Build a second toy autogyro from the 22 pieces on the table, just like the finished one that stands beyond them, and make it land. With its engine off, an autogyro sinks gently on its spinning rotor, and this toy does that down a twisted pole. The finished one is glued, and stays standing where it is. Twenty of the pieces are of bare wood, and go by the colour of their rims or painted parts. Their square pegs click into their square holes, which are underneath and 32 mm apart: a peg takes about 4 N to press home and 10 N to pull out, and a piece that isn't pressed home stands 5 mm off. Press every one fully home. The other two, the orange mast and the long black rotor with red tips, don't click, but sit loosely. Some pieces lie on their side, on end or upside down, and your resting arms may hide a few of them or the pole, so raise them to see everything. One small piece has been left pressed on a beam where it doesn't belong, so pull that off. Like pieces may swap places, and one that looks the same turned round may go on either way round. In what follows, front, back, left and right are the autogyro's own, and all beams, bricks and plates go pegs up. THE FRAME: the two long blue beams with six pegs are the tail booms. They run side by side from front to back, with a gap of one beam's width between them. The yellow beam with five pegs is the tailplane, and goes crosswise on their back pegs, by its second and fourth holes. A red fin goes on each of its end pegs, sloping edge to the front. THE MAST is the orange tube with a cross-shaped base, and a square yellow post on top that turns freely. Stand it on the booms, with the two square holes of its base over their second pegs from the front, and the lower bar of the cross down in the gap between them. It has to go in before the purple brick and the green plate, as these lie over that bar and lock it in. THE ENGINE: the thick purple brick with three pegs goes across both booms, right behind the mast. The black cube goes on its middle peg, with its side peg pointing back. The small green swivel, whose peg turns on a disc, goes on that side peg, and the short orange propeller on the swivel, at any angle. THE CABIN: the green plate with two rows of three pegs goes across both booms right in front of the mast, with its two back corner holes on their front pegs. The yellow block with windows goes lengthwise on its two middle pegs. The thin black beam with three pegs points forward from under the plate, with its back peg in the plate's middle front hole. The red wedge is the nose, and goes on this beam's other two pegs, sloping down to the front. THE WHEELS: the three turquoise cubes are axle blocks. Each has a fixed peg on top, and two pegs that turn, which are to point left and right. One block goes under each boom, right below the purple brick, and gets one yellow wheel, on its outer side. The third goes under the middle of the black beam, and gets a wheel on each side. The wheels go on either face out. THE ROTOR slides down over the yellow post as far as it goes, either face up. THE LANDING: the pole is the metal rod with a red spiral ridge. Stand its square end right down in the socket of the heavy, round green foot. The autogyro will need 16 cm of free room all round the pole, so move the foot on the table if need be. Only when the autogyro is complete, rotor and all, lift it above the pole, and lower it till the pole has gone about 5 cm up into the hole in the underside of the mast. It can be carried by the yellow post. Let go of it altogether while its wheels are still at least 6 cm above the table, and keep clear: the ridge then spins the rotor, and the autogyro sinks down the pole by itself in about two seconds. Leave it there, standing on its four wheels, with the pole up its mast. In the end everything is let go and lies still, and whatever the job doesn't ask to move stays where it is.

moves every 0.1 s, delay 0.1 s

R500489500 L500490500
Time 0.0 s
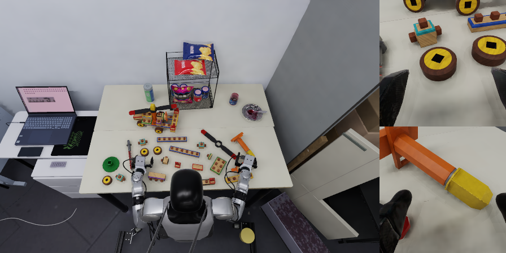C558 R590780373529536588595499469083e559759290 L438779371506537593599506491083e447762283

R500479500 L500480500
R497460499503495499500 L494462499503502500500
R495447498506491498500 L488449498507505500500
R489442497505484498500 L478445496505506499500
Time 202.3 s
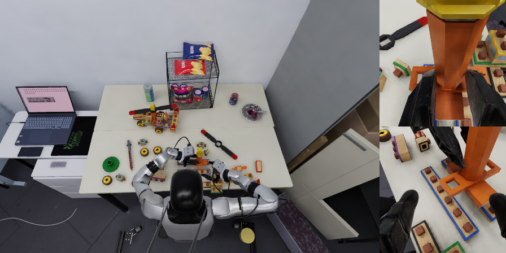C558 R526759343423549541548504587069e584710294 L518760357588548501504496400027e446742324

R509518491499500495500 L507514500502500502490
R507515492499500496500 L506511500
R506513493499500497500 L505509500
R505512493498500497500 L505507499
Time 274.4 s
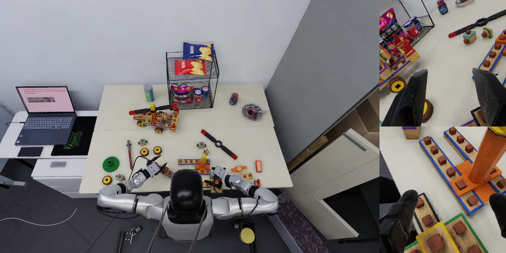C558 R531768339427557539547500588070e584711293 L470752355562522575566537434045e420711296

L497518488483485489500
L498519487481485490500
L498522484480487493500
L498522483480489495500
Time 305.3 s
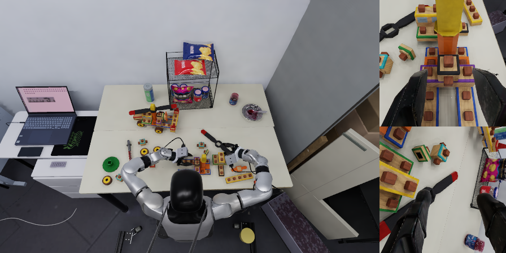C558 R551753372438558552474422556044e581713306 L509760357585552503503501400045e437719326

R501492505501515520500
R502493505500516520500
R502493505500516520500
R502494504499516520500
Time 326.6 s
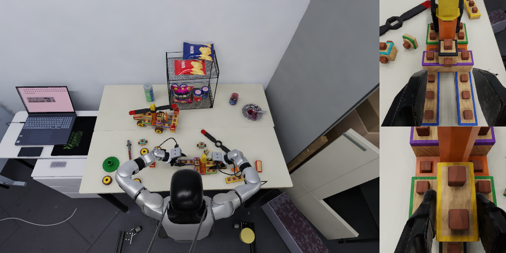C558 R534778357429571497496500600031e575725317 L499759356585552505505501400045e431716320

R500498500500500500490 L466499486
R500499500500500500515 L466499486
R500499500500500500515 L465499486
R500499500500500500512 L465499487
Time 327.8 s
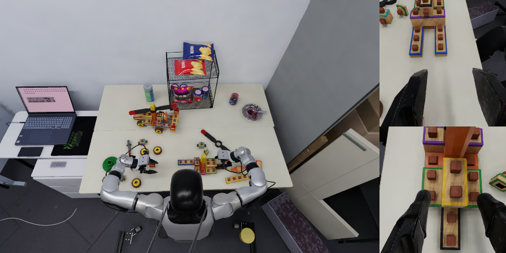C558 R542766356433574499493495600044e579716312 L461755344585552502501502400045e422712302

R520474491508494491500 L495502498
R521482490507494487500 L496503498
R526486488507495483500 L496503499
R530493487506497479500 L497503498498498500500
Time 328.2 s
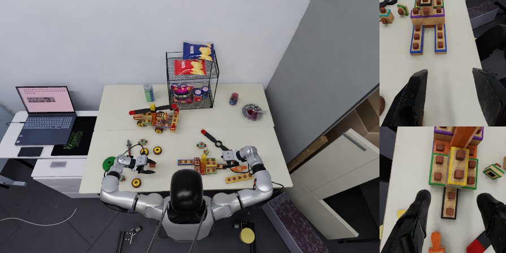C558 R551757353443582503485487598044e581709306 L460755343585552502501502400045e421711301

R529500486503498478500 L497502499
R530510486500499477500 L499502499
R531516486499500477500
R531524486498500478500
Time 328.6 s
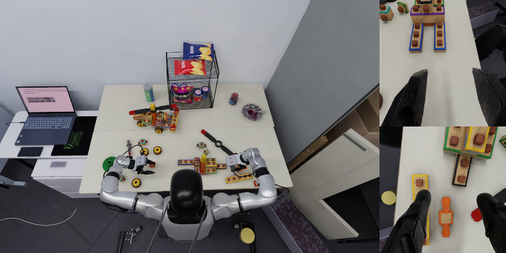C558 R561757348467594504479488597044e582704300 L459756343585552502502501400045e421712301

R529528486497501480500
R525526489497501484500
R520523492498502488500
R516521494498502492500
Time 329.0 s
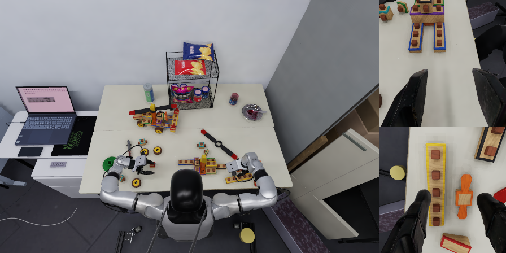C558 R570765344487599502477495597044e582704299 L459756343585552502502501400045e421712301

R512519495498502494500
R511516496499502495500
R510513496499502495500
R509511496499501496500
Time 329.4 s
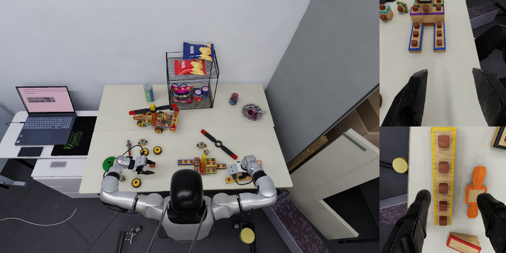C558 R573771342494600500478498597044e582706300 L459756343585552502502501400045e421712301

R507510497499501497500
R507509497499501497500
R507509497499502497500
R508509497499502496500
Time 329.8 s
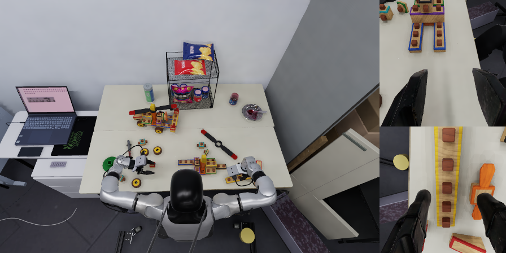C558 R575774341496600500478499597044e582707300 L459756343585552502502501400045e421712301

R506507497500501497500
R505504498
R503502498
R503501498
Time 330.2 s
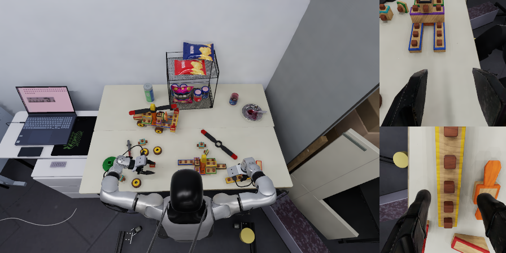C558 R575776341498600500478499598044e582707300 L459756343585552502502501400045e421712301

R503501498
R503501498
R503501498
R502500499
hold
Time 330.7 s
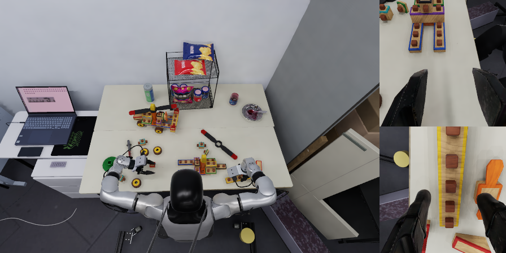C558 R576776341499600500478500598044e582707300 L459756343585552502502501400045e421712301

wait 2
R501507500
R500514500
R500520500
R500523500
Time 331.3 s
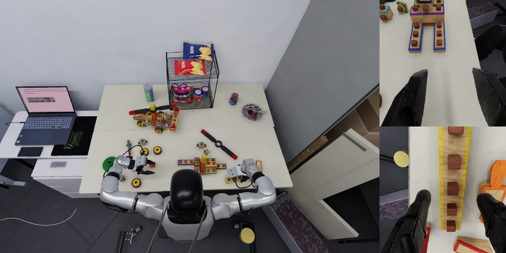C558 R576779340499600500479500598044e582708301 L459756343585552502502501400045e421712301

R501521501
R501518501
R501512501
R500509501
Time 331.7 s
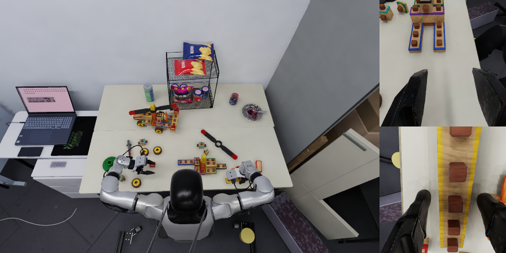C558 R576786340499600500478500598044e582712303 L459756343585552502502501400045e421712301

R500505501
R500504500
R500502500
hold
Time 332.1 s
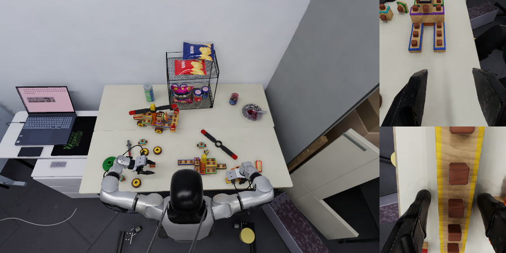C558 R577787340500600500479500598044e582713304 L459756343585552502502501400045e421712301

R498501500500500500460
R498501500500500501460
R498501500500500500470
R498501500500500501470
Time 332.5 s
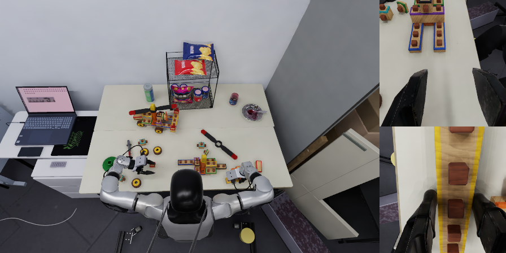C558 R577787341500600500479500598031e582713304 L459756343585552502502501400045e421712301

R499500500499500500470
R499491500
R499481500
R493463508504496502490
R487450518508493504490
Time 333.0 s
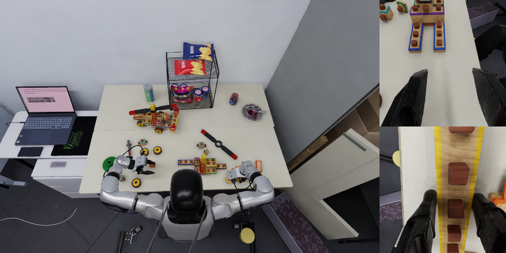C558 R577784341500600500479500598031e582711303 L459756343585552502502501400045e421712301

R481443523511489504490
R478443524511487504490
R477445523512485503490
R476446523514483502490
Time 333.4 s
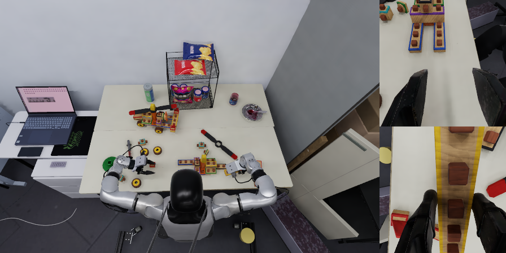C558 R571765348496599511467488593031e582705300 L459756343585552502502501400045e421712301

R476449521514483501490
R475451520514482500490
R475455519514482499490
R473457519514482499490
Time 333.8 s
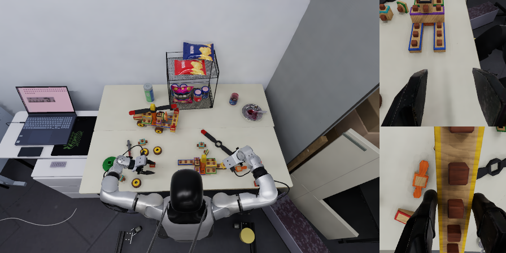C558 R562748356491596525448474581031e581702300 L459756343585552502502501400045e421712301

R473460519514482498490
R473462518514482498490
R471465517513482499490
R469467517513482500490
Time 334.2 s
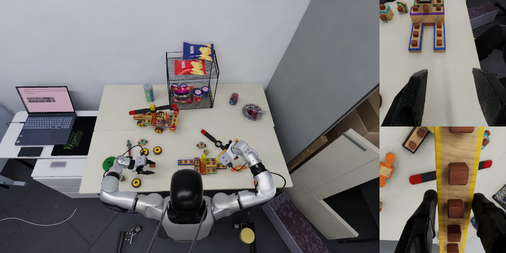C558 R552736362484592537431464562031e580702305 L459756343585552502502501400045e421712301

R467471515511482499490
R466475513510483498490
R476482510507488498490
R475487508505488497490
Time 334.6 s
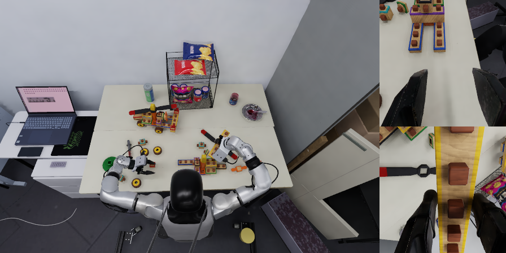C558 R539728367477588542418459541031e577702313 L459756343585552502502501400045e421712301

R469489508504485496490
R473491506503488497490
R475497505501489496490e485490515
R471502504499487494490e481489517
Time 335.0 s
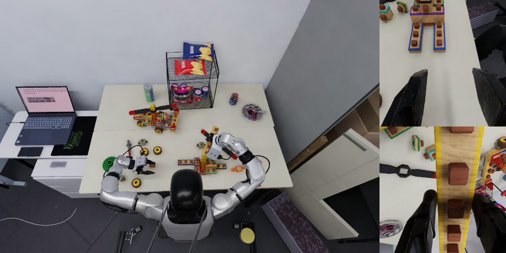C558 R529726369474587541411461525031e571702320 L459756343585552502502501400045e421712301

R473503503499488495490
R476511500497490495490
R473513499496489494490
R473511499497489494490
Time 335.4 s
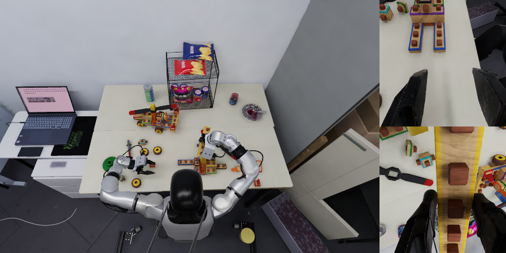C558 R520730369474591533406469512031e565700325 L459756343585552502502501400045e421712301

R477514498497491493490
R478518497496492493490e478494511
R475520495495491493490e475494511
R479523495495493493490
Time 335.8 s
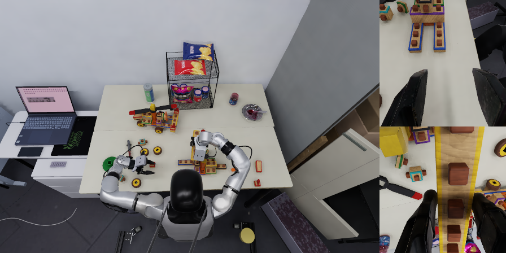C558 R510737367479595525402478501031e557701331 L459756343585552502502501400045e421712301

R479528493493494494490
R479528493494494494490
R481530493494496493490
R483530493495497493490
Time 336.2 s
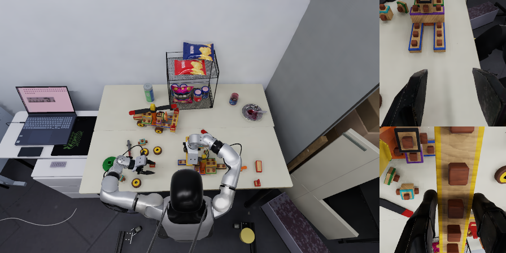C558 R502748364486598514401487493031e548703335 L459756343585552502502501400045e421712301

R484531493495499493490e475507505
R486531494496500494490e476508504
R488532493496502494490
R488529493496502495490
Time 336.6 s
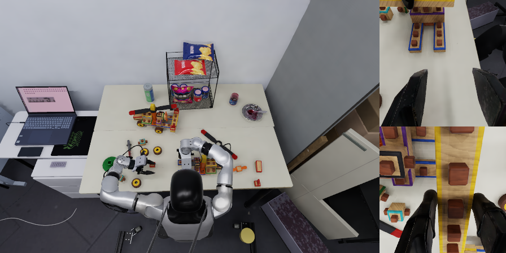C558 R496761360495600506401495490031e539708337 L459756343585552502502501400045e421712301

R493519498499502496490
R495514500500503498490
R496513500500503499490
R494514498499502500490
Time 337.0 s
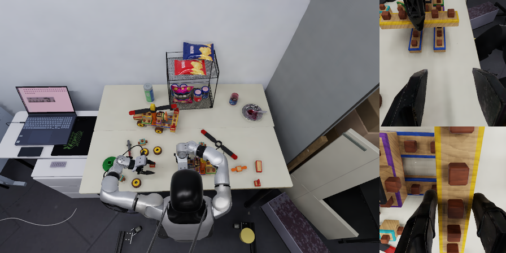C558 R494770357499600502400500492031e534712338 L459756343585552502502501400045e421712301

R495511500
R496508500500501500490
R497506501
R497505501
